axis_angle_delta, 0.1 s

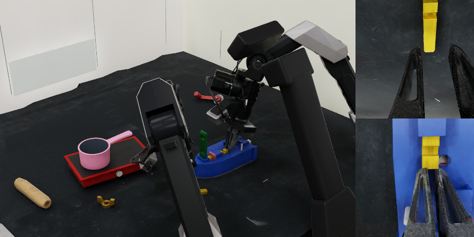R 315 -71 64, 4 34 -94, 99 -12 0, 9. L 294 104 57, -13 -22 -97, 85 -52 0, 25. Camera -491 881 843, 64 -60 -49, -68 -73 0

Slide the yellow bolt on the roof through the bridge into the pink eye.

right position: -0.1 -0.3 2.0; rotation: 0.83 -0.41 0.38 0.4; gripper: 3.0
left position: 0.0 0.0 0.0; gripper: 2.6
